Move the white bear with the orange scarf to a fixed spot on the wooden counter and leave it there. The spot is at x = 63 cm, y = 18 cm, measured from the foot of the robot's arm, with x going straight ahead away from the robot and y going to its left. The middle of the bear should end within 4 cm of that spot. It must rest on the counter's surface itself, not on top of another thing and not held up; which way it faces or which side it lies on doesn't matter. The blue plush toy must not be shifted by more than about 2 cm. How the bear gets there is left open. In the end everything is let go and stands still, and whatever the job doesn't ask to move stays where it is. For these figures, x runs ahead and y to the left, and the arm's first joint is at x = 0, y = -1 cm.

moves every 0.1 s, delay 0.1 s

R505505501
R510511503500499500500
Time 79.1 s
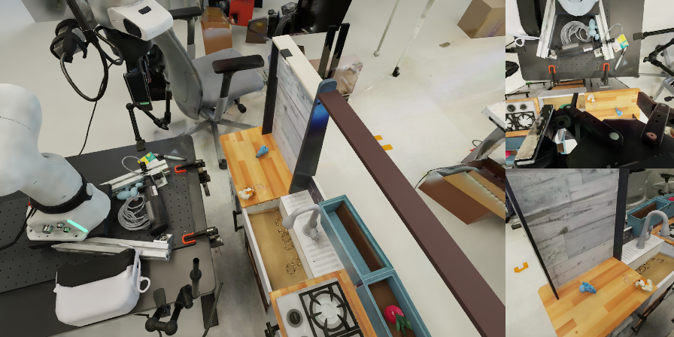C555 R440599369491600502476496597089e333528328

R519522505500498499500
R527532507500496499500
R529535507500496499500
R530538507499495499500
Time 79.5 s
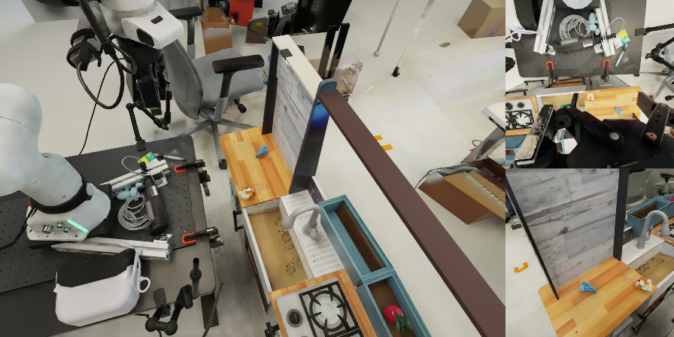C555 R444605370491600502475495597089e338526329

R530539507499494499500
R531539507499494499500
R531540506499493499500
R531541506499493498500
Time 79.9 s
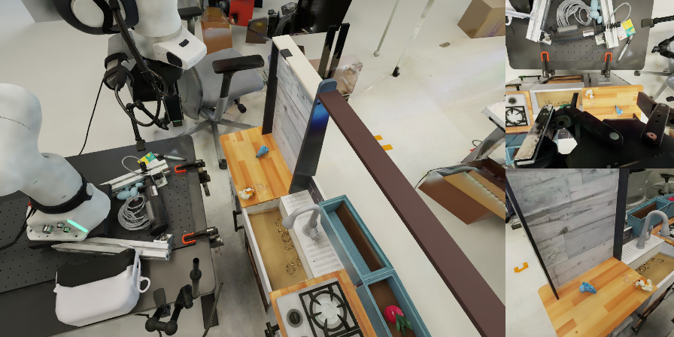C555 R452616373492600503471495595089e348521332

R531542505498493498500
R530543505498492498500
R530543505498492498500
R529543505499492498500
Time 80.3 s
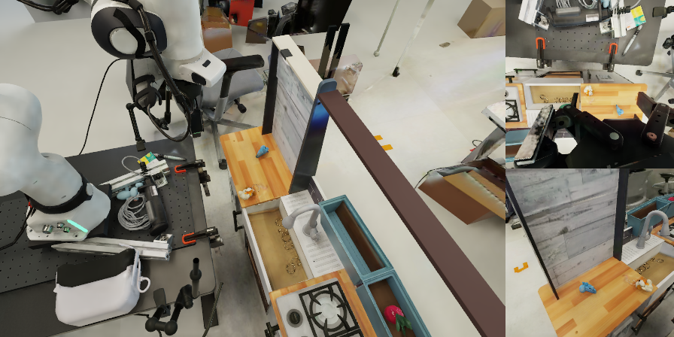C555 R461628375493600502465495594089e361517335

R529543506499492498500
R529543506499492498500
R530543505499491498500
R530543506499491498500
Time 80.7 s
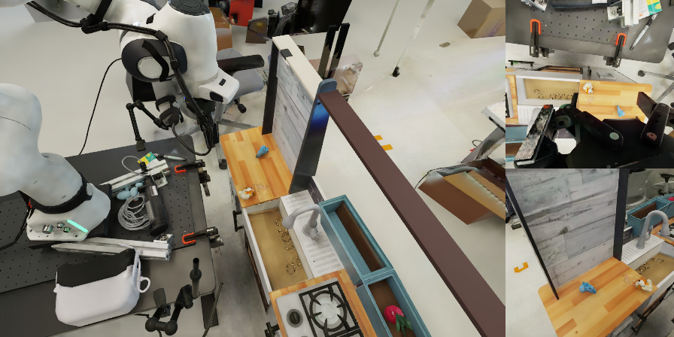C555 R467641377494600502459496591089e375516339

R531543506499491498500
R531543505499492498500
R530544505499492498500
R530545504499492498500
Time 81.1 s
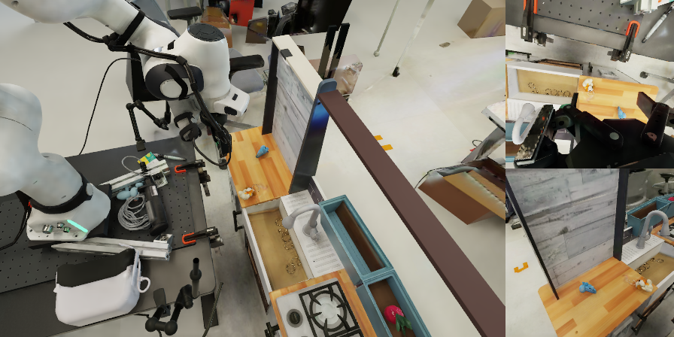C555 R473654379495600501453496588089e389517344

R530546504499492498500
R529546503499492498500
R529547503499492498500
R528547502499492498500
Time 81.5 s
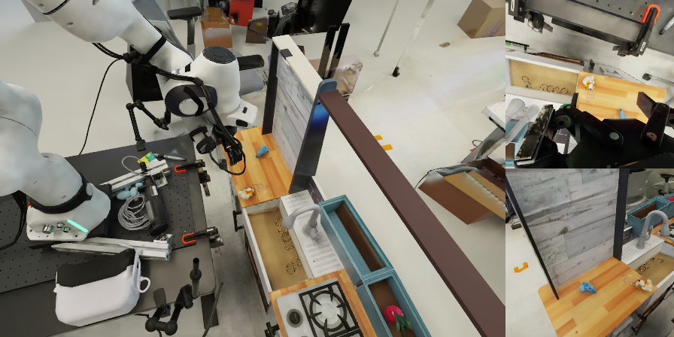C555 R479668381496600501447497585089e404521348

R528548502500492498500
R527548502500493498500
R526549502500493498500
R525549502500493498500
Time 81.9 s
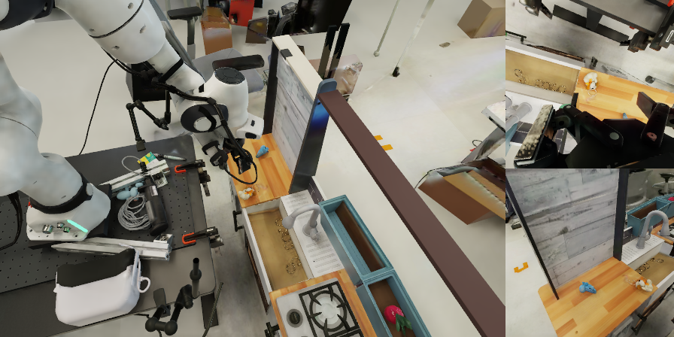C555 R484681382497600500442498581089e418528351

R524550502500493497500
R523550502499493497500
R521550502499494497500
R519548503499494498500
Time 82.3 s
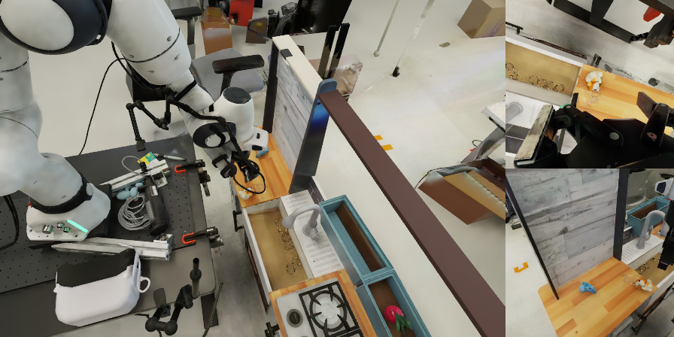C555 R489696382498600501438498578089e429538354

R517544503499494498500
R515534503500495498500
R514528502500496497500
R512522501499497497500
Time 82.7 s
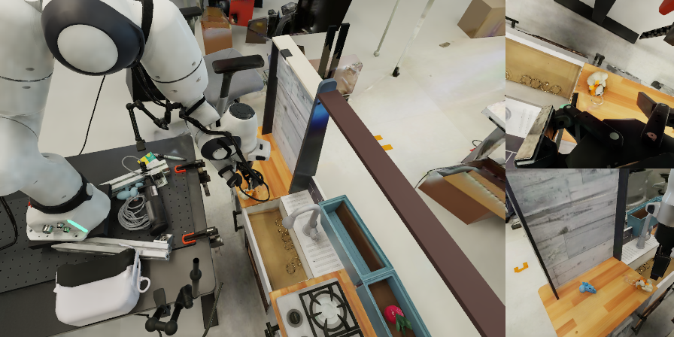C555 R491708383497600501435498576089e438547357

R511519500499497497500
R510516501499497498500
R509513501499498498500
R509511500499498498500
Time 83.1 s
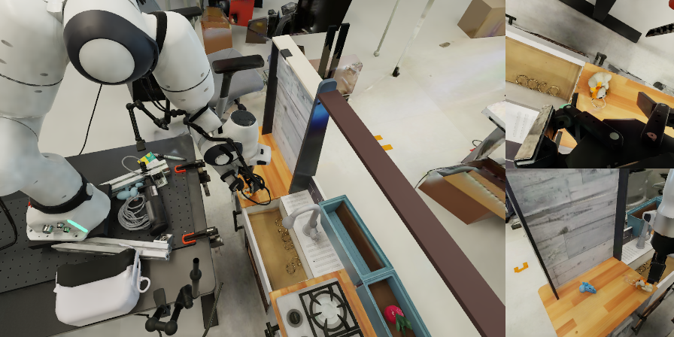C555 R492714383498600501434498575089e441552358

R508510500499498497500
R508509500499498497500
R507509500499498497500
R507507500499498498500
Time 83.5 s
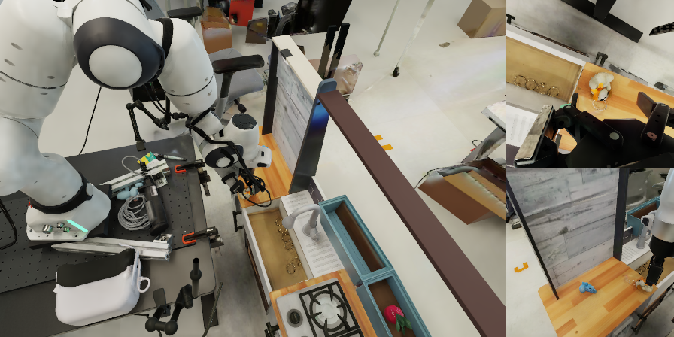C555 R492717383498600501434498575089e442555359

R507504500
R507501500
R507500500499498498500
R506499499499498498500
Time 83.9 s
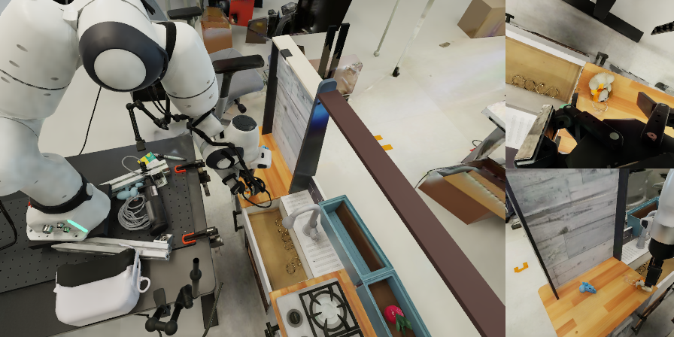C555 R493719384498600500434498575089e443556360

R505499499
R503500500
hold
hold
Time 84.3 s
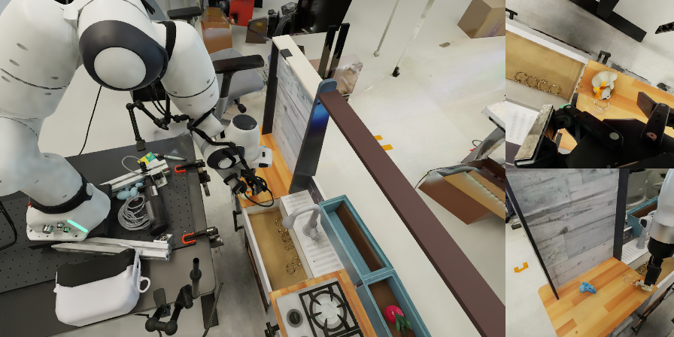C555 R494719383500600500433500574089e443556360

hold
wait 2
R500508500500502500500
R501517501
R501525501501503500500
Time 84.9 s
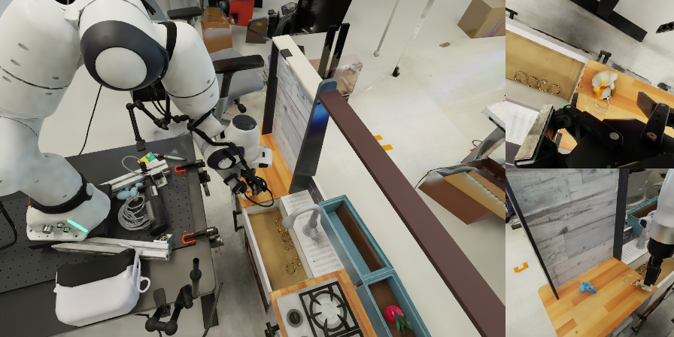C555 R494719383500600500433500574089e444557361

R501529502501503500500
R501528502
R502522502
R503517501
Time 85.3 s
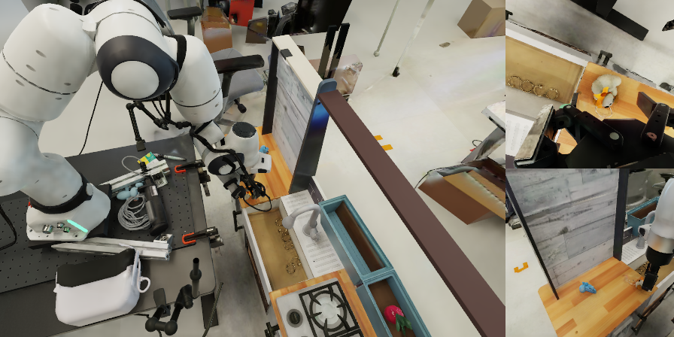C555 R494727383500600500434500575089e446563362

R503513501
R503511501
R502510501
R501509501
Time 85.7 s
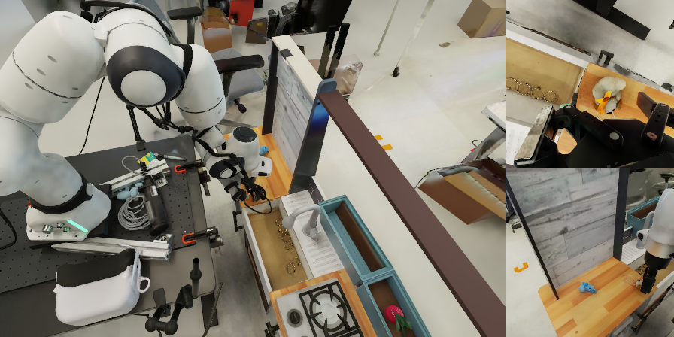C555 R494731384500600500434500576089e448567362

R501508501
R501508501
R501506501500502500460
R501504501500502500460
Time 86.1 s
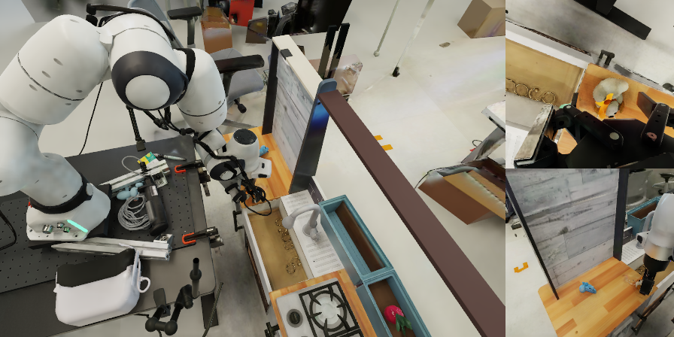C555 R494734384500600500435500576087e449569362

R500502501500501500460
R500500501500501500460
R500500501500501500460
R500499501500501500460
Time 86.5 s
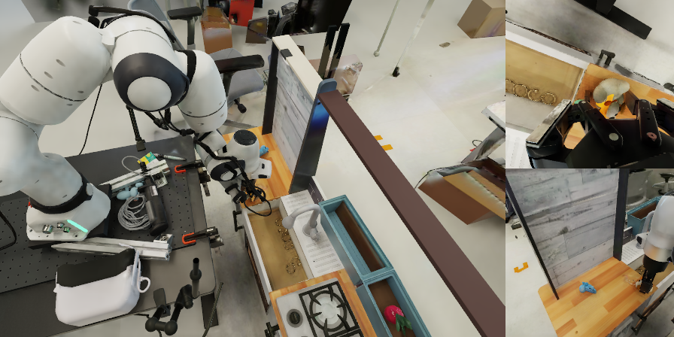C555 R494734384500600500435500576052e449570363

R500500500500501500460
R500500500500501500460
R500500500500501500460
R500500500500500500460
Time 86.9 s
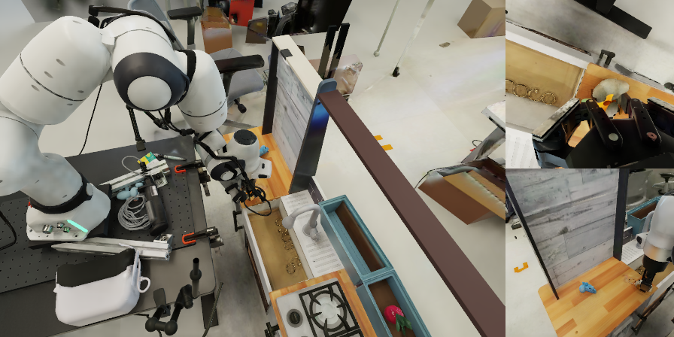C555 R494734384500600500435500576040e449570363

R499500500500500500461
R499500500
R499500500
hold
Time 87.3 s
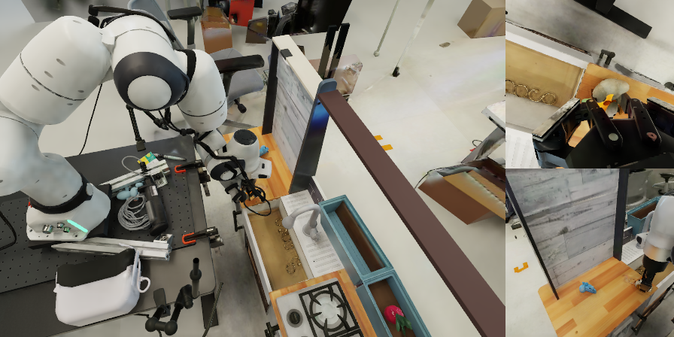C555 R494734384500600500436500577039e449570363

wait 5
R501491502
R503483504
R512473517500501500490
R520464529501503500490
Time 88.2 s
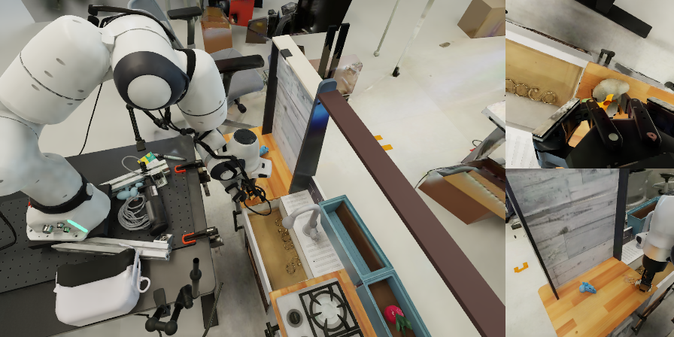C555 R495733385501600500436500576039e448569364

R521466534501511500490
R520472534502518501490
R516481530502523501490
R513488525502525502490
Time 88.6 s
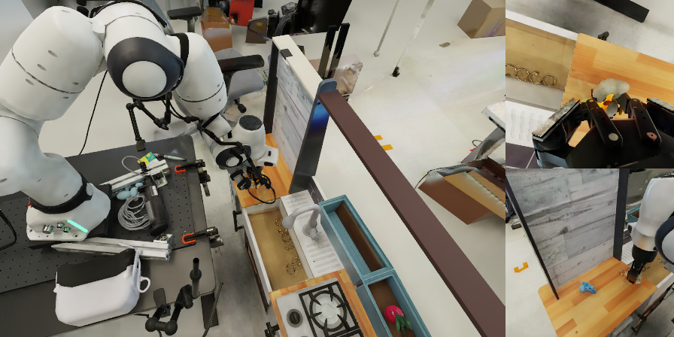C555 R502726394504600503443500582039e446566367

R512493522502526502490
R513495520502527501490
R514498519502527501490
R514501519502527501490
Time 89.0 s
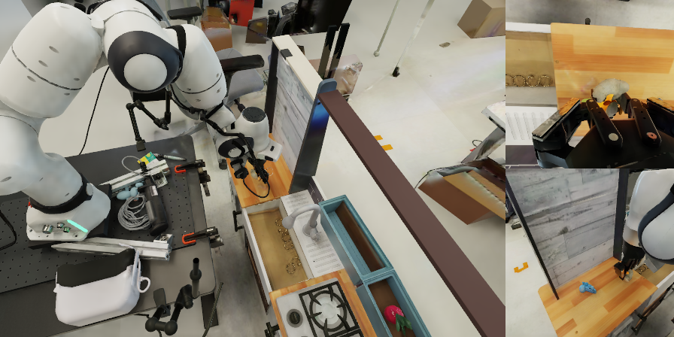C555 R506723401506600505466497594039e444566370

R514504519503527501490
R514506519503527501490
R515508520503527501490
R517509521502528500490
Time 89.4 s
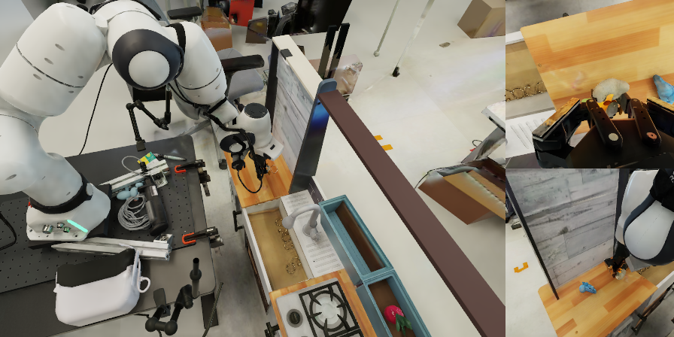C555 R510723407509599507491494599039e443568375

R518512523502527500490
R517514523502525500490
R513513518502519501490
R510514513501513502490
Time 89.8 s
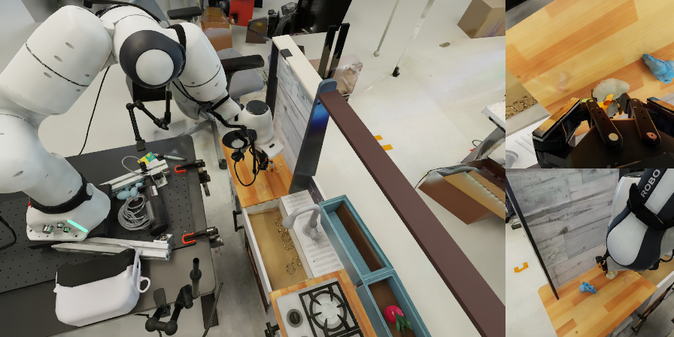C555 R514725413513599507516490598039e442573380

R509515508501510502490
R508514506500508503490
R507513506500506503490
R505512506500505503490
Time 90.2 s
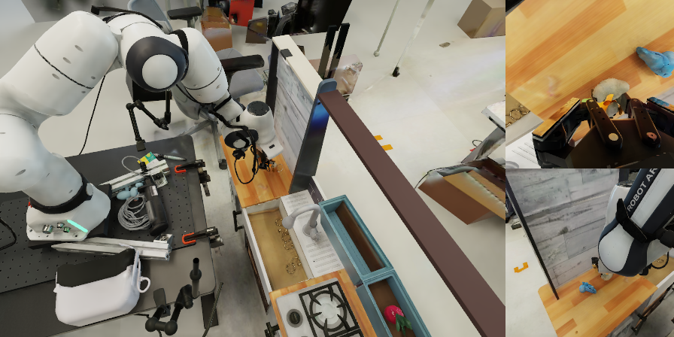C555 R517728416514599508524489596039e442578383

R503509505500504503490
R502509504500504503490
R501510503500503503490
R501510502499503503490
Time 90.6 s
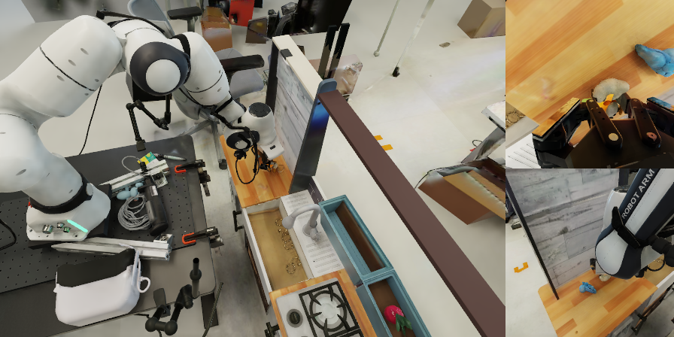C555 R518731417515599508526489596039e442581383

R500508502499503503490
R500506501499503503490
R499504501500503503490
R499503501500502503490
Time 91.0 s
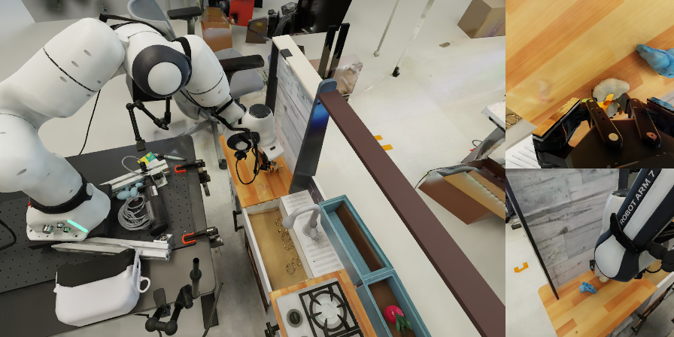C555 R518732418515599507526489596039e442582384

R499502500500502503490
R500501500500502503490
hold
hold
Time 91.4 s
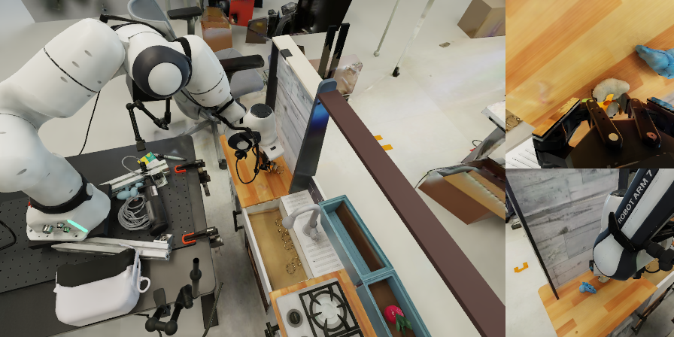C555 R518733418513599507528490595039e442583384

hold
hold
R500500499500500500532
R500499500500500500532
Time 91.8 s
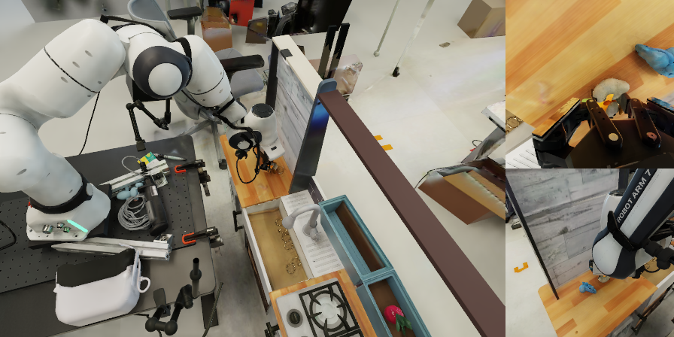C555 R518733418512599507529490595039e442583384

R500498500500500500532
R499498501500500500525
R498493500500499500516
R497489499500499500507
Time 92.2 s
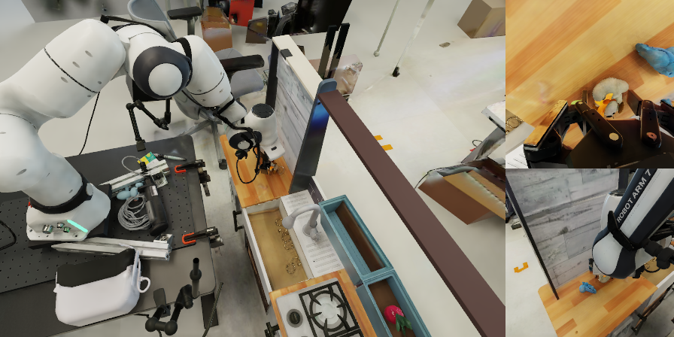C555 R518733418512599507529490595068e442583384

R493473498
R488457495
R478441491500499500518
R468431488499499501518
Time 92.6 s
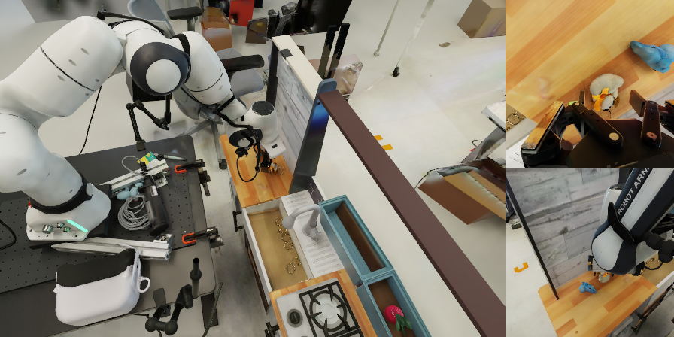C555 R519728418513599508529489595072e441579383

R465438487499499501515
R465449487499498501506
R470468488
R477482489
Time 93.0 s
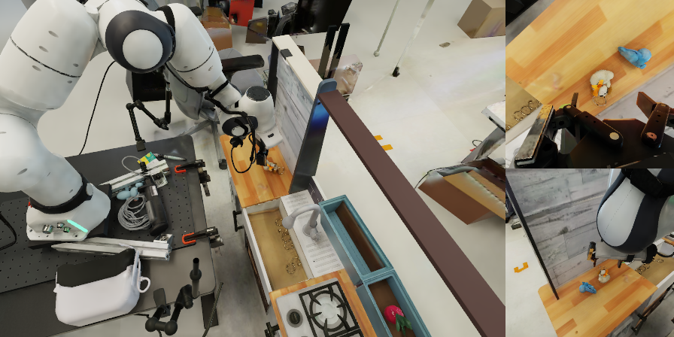C555 R514713417513599509530488595089e437565381

R484490491
R488494494
R491494495
R494493497
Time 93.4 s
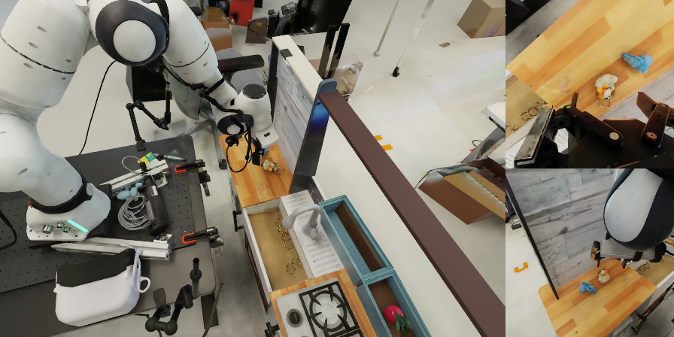C555 R510711415511599508530489595089e436561380

R498493498
R500495499
R501498499
hold
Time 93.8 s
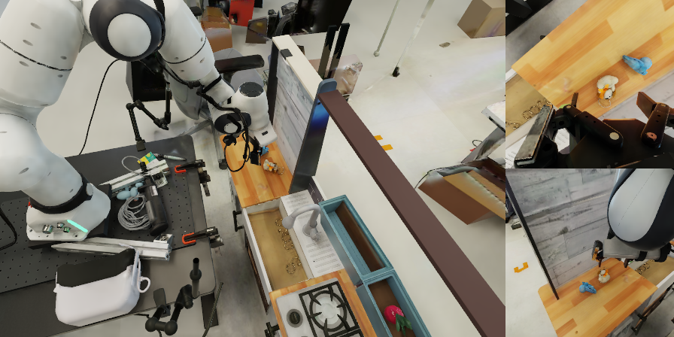C555 R509709414512599507528490595089e434559380

R502502500
R502502501
R502502501
R502502501
R502502501
R502502501
R502502501
R502502501
R502502501
R502502501
R502502501
R502502501
R501502501
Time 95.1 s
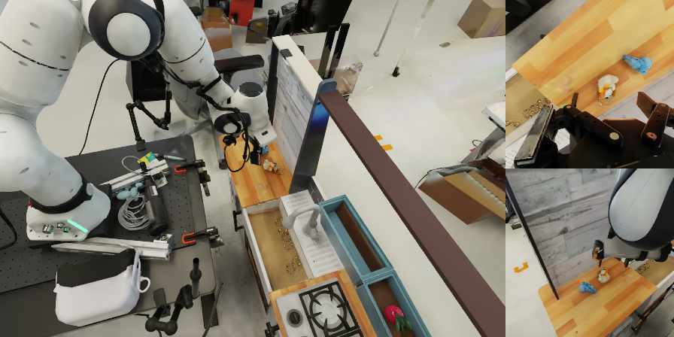C555 R509709414512599507528489595089e434558380

hold
hold
hold
hold
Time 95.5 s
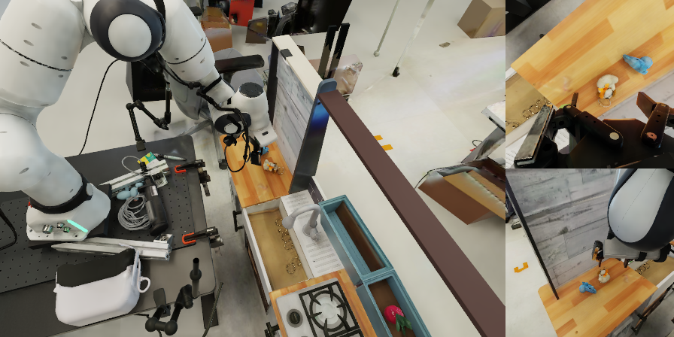C555 R509710414512599507528490595089e435559380

hold
hold
hold
hold
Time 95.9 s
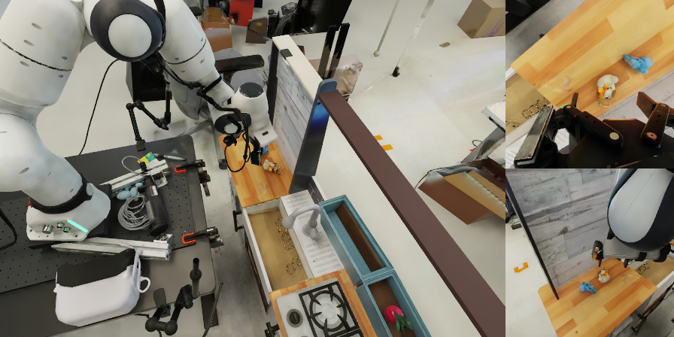C555 R509710414512599507528490595089e435559380

done
